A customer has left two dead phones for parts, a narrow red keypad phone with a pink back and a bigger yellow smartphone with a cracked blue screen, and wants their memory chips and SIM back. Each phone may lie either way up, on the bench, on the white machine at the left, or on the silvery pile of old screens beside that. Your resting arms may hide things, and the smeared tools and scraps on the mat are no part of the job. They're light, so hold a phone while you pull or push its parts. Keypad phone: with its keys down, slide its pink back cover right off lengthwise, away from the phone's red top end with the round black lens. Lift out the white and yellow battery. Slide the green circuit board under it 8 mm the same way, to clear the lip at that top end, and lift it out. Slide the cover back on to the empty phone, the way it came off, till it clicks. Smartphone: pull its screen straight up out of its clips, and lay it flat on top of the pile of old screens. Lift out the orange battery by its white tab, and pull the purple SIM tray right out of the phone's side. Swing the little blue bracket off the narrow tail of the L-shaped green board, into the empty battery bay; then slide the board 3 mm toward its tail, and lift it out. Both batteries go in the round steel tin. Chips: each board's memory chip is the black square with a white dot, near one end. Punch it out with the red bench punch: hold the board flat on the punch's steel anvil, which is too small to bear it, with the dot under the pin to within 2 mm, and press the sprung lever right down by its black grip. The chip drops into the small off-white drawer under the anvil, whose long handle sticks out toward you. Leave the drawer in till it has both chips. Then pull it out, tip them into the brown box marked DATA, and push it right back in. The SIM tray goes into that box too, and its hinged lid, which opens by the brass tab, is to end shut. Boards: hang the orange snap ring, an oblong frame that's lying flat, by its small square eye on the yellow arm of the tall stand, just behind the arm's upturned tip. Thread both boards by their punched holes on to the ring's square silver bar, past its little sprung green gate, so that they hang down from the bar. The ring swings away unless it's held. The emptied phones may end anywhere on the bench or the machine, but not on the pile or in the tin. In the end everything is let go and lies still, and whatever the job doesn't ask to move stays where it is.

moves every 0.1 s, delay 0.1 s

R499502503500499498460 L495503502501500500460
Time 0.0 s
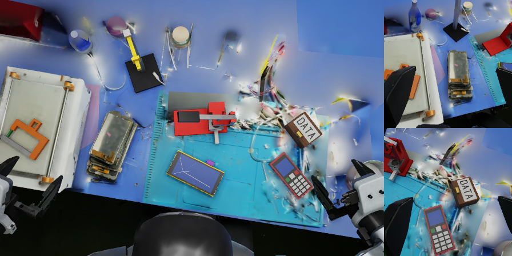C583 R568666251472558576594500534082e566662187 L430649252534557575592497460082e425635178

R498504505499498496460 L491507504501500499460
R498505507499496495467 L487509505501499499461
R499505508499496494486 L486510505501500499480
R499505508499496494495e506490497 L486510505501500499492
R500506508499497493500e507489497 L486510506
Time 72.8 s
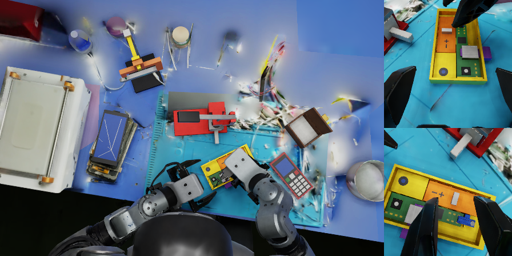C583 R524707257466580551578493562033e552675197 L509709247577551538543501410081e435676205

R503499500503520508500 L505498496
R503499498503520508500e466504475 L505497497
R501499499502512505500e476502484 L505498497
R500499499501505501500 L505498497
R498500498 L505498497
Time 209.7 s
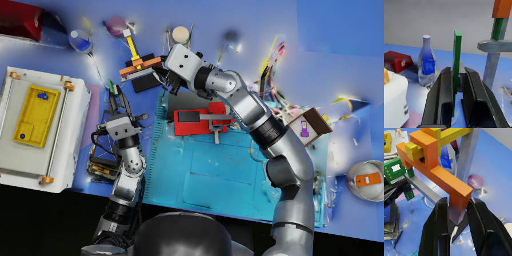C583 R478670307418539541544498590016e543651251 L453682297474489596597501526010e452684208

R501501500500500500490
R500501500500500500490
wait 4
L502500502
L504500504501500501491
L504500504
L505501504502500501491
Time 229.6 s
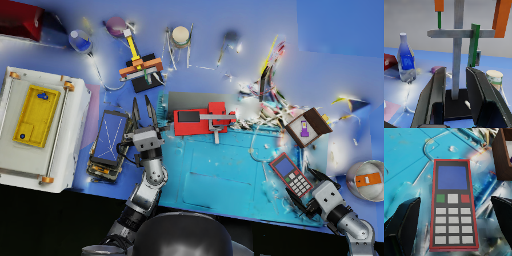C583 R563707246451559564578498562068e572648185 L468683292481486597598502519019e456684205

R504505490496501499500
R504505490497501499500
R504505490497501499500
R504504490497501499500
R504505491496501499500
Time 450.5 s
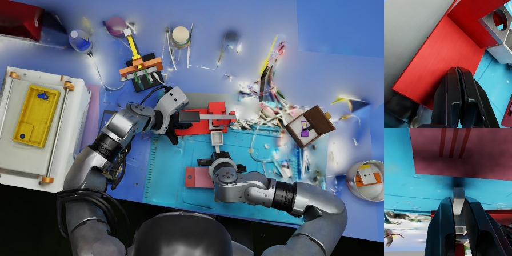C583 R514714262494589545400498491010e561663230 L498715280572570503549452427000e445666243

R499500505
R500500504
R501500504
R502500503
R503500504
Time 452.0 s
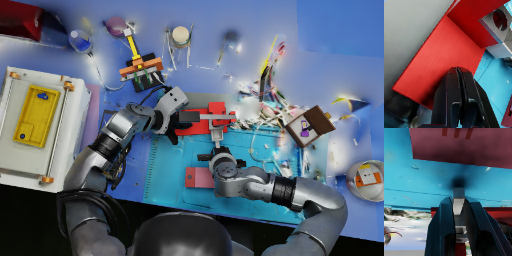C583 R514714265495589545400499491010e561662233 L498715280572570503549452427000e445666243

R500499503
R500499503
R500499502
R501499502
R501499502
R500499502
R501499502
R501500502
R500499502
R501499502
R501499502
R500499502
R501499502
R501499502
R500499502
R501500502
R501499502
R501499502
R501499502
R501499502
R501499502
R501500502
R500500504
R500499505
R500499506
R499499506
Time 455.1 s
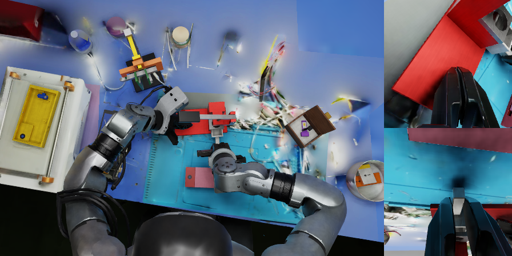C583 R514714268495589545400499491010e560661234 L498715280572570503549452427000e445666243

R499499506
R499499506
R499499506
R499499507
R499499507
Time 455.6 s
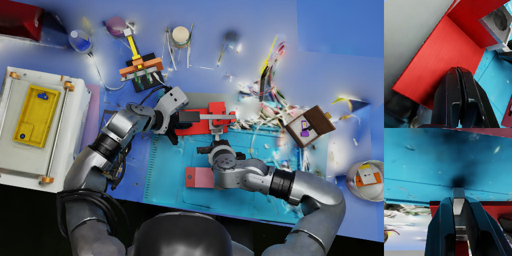C583 R514714270495589545400499491010e559660236 L498715280572570503549452427000e445666243

R499499506
R499499506
R499499506
R499499507500501500491
R499499507
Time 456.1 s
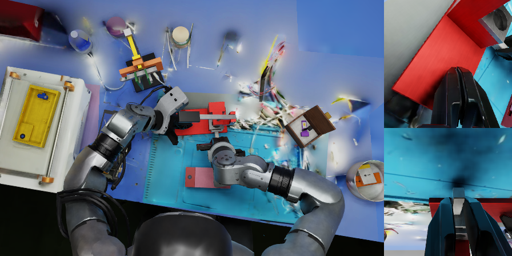C583 R513714271495589545400499491010e559660236 L498715280572570503549452427000e445666243

R499499506
R500499505
R500498505
R500498504
R500498504
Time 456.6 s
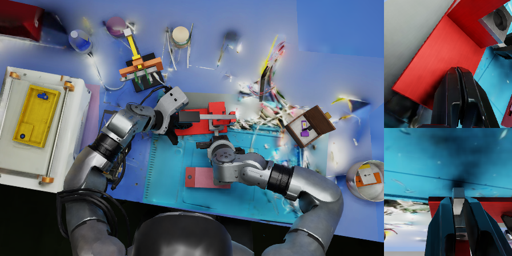C583 R513714272496590544400500491009e558660237 L498715280572570503549452427000e445666243

R500498505
R500498504
R500498504
R500498505
R500498505501501500517
R500498505501501500517
R500498504501501500514
R499499502
R499499502
hold
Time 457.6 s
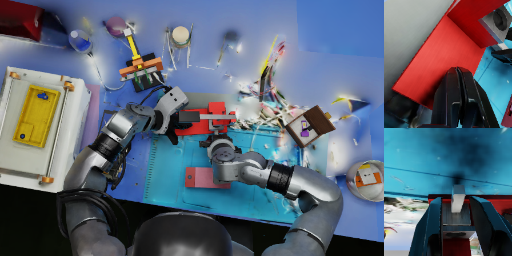C583 R513714273495589545400499491025e558660237 L498715280572570503549452427000e445666243

R500499502
R500499502
R501499502
R501494501
R501488500
R500483499
R500482499
R507481498500507505500 L492493498
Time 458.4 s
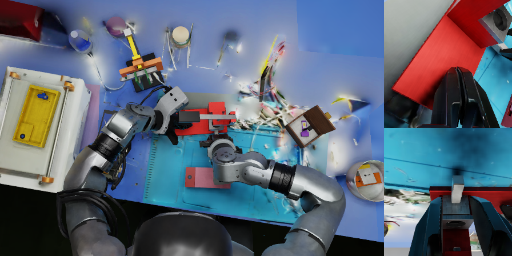C583 R513710272496589545400499492025e559659237 L498715280572570503549452427000e444666243

R514480497499513509500 L484486497499499500500
R513483498499514510500 L483482495500498498500
R507488500500510508500 L490479496501496495500
R504492501500507506500 L496478497503496493500
R506494501500507504500 L496478498503496494500
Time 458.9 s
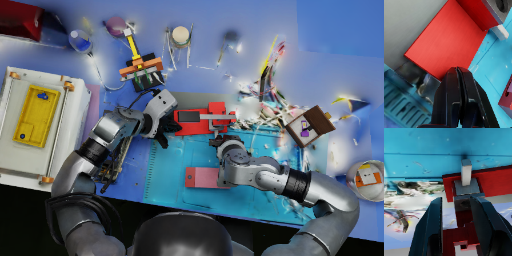C583 R518704271494589545401490507025e565656234 L491712277571571505553452430000e438665240

R506494501500507504500 L495478498503496494500
R506495501500507505500 L494477498503496494500
R506496501500505504500 L496480499503497494500
R505496501499505504500e506493498 L496480501504497495540
R505495501499505504500e505492499 L494480501505496496540
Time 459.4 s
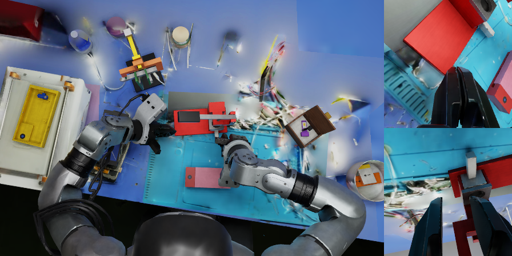C583 R520702271492589546402484515025e567655231 L488707275574567509554450432009e432664234

R506496500499506504500 L491479500505495497530
R506497499499506504500 L492478500506495496511
R506496500499506504500 L492477500506495496500
R506495502500507504500 L492478501506495496500
R506495501500506504500 L493477502506496496500
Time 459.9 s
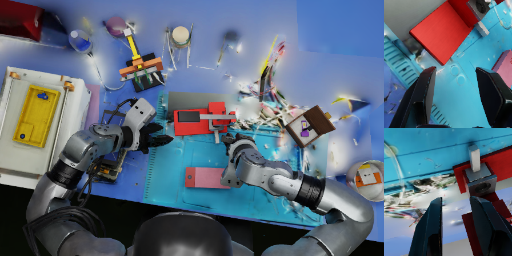C583 R523700271491589545405479523025e569653230 L483702273574565518558452435040e428663229

R507495501500506505500 L492478503508496497500
R508495502500507505500 L490478504509496499500
R507495502499508505500 L490478505510496499500
R507495502499508505500 L490477506510496499500
R509495502499508505500 L490478506509496500500
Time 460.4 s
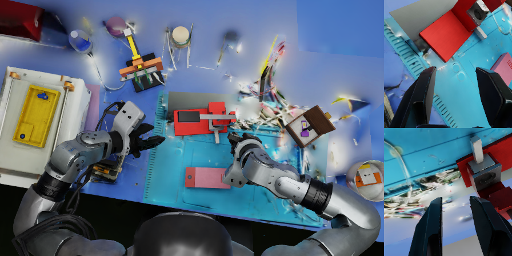C583 R525699271490589545409474531025e571652228 L478698272573564526562456435040e424660224

R507495502500506504500 L492480506508497500500
R507495503500507505500 L492480507509497500500
R508494503500508506500 L490481507510497501500
R511494503499509506500 L489479508512497501500
R510494504499509506500 L489478508512497501500
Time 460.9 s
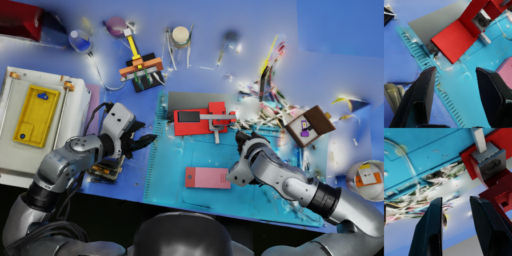C583 R529697272488588545415467542025e573650225 L473692274569562537567465434040e421657219

R508495503499508505500 L491481508511498501500
R509495503499508505500 L491481509511498502500
R510495504499509506500 L490481508512498502500
R512494505499510506500 L489479508513497502500
R512494505499510507500 L488478509513497502500
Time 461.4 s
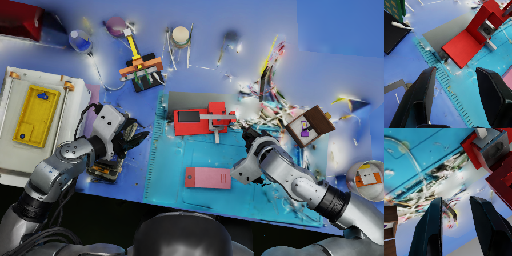C583 R532695272486588545424462552025e575647222 L469687275566559547570474433040e419655215

R510495505500508504500 L492481508511498502500
R510496505500508504500 L492482507511498502500
R510496506500509505500 L492481506511498501500
R512496505499510506500 L489479506512497501500
R514495506499511506500 L489477506513497501500
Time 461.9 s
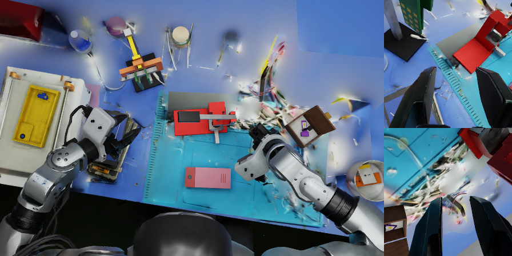C583 R535694273484588545432457559025e576645220 L465683277563554556573483434040e418654211

R511496505499508504500 L492481506511498501500
R511496506499508504500 L493480505511498500500
R511496506499508505500 L492481504511497500500
R514496506499510505500 L490479502511497499500
R514495507499510506500 L490477503512497500500
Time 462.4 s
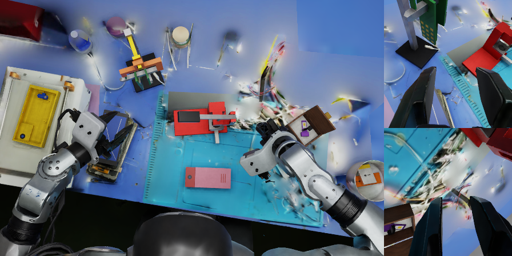C583 R539692275482587545444453568025e577643218 L460677278559546566577491437040e418654205

R511496506500508504500 L492480503510498500500
R512496506500508504500 L493481501510497500500
R511496506499509505500 L492481500510496499500
R514496507499510505500 L490479499511496498500
R514495508499510505500 L490478499511496499500
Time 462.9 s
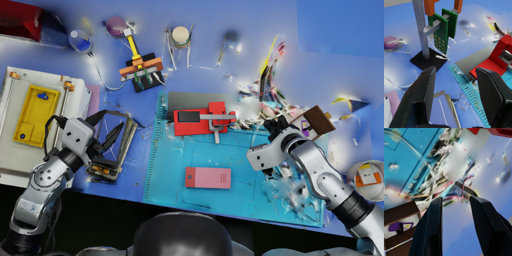C583 R543691276480587546456451575025e578642217 L456671278556537574581496441040e420656200

R513496507499509504500 L492480499509497499500
R515496508499511506500 L496486500506499500500
R517496508499513507500 L499491500504500501500
R519495509498514508500 L500494500
R519494511498514508500 L500495500
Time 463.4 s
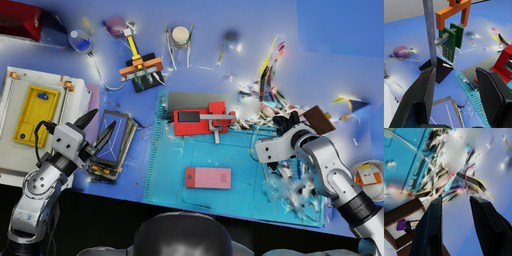C583 R548690278479586546472450582025e578642216 L454668278554531578583499444040e421657197

R520494511498514508500 L500495500
R519495509498514508500 L500495500
R518496509498514509475 L501495500
R518495510498514509475 L501496500
R519496509498514509487 L501496499
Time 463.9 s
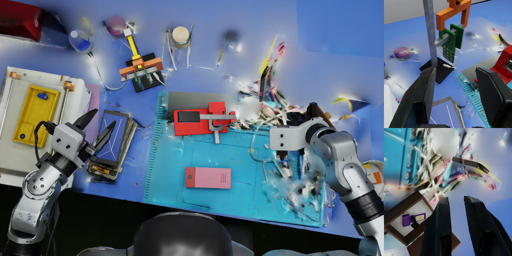C583 R554689281477585547492450586007e578642215 L454667278554531578583499444040e421657197

R519496508498514509500 L501496499
R519496509499515509500 L501496499
R518496509498514508500 L501496500
R520497508498515509500 L500496500
R520497508498515509500 L500497500
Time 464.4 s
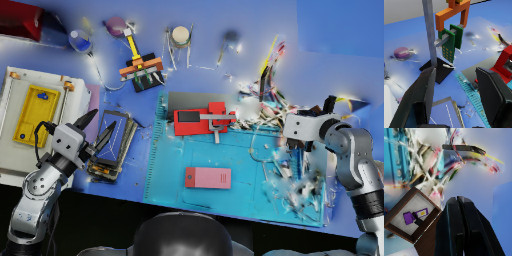C583 R561689284475584549518455587000e578643216 L454667278554531578583499444040e421657197

R519496508499514509500 L500497500
R520497507498514509500 L500497500
R520496507498514510500 L500497500
R519496506498514509500 L500497500
R519497506499514509500 L500498500
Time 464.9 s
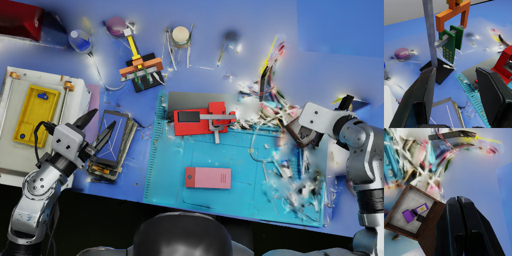C583 R567689287473582550540462583000e577645216 L454667278554531579583500444040e421657197

R520497505499515510500
R519497505499514510500
R520496504499514510500 L500498500
R520497503499514510500
R519497502499513510500
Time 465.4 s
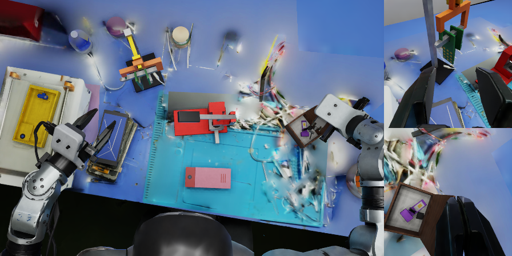C583 R574689287472580553559471575000e577647217 L454667278554531579583500444040e421657197

R519497500499513510500
R519498499499513511500
R518498499499513510500
R519499497499513511500
R519498496499512511500
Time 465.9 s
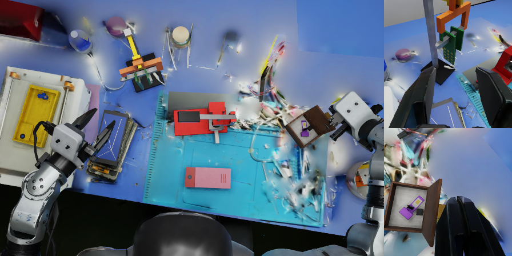C583 R580690287470577556574481565000e576648218 L454666278554530579583501444040e421656197

R519498495499512511500
R518499494499512511500
R517498493500511511500
R518499491500511511500 Le498495499
R514499493500508508500 Le498495499
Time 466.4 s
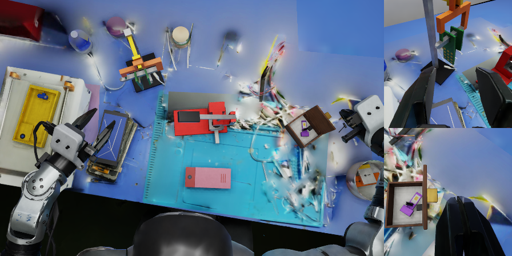C583 R587691284467573560586497551000e576649217 L454666278554530579582501443040e420656197

R507504495500505504500
R502510496
R500513497
R500508499
R502509498
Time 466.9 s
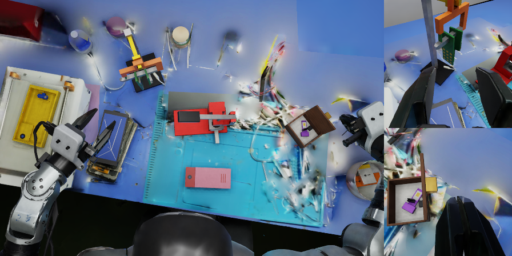C583 R586694282465571562588501548000e575651217 L454666278554530578582501443040e420655196

R502513496
R501516495
R502513495
R499505493
R496499490
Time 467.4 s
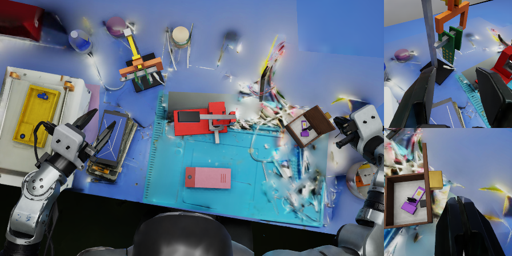C583 R585700281466571562588500548000e575653215 L454666278554530578582501443040e420655196

R491494490
R493489496
R492490496
R491493495e500502486
R490494492e500503484
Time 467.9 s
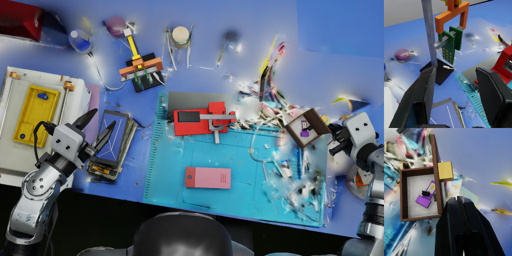C583 R580699277466572561588501548000e576653209 L454666278554530578582501443040e420655196

R494494495
R496498495
R494502494
R492505491
R495503494
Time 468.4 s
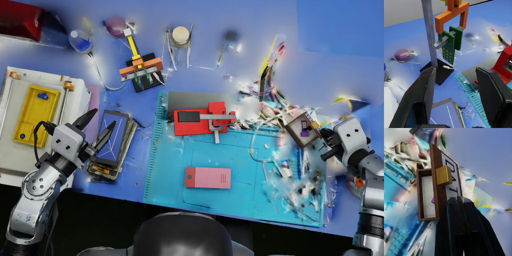C583 R576699274466571561588500548000e575655204 L454666278554530578582501443040e420655196

R495505496
R496508495
R495512493
R498509495
R499511496
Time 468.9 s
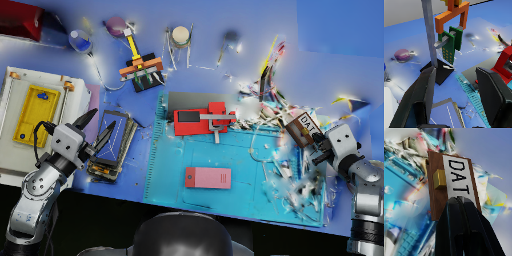C583 R572703272466570562588501547000e574657201 L454666278554530578582501443040e420655196

R500514496
R501513496 Le498495499
R504507497 Le498495499
R504502498
R505495497501500499540
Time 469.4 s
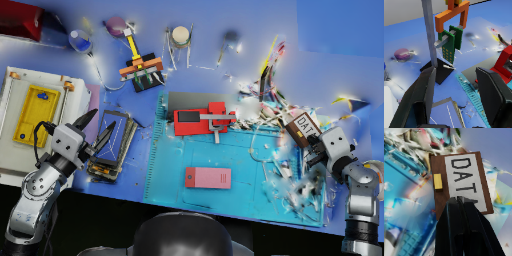C583 R571706271466571562588501548000e573658201 L454666278554530578582500443040e420654196

R506490496501500500540
R506486496501500500540
R505484498502501500521
R505485497501501500508
R505486497
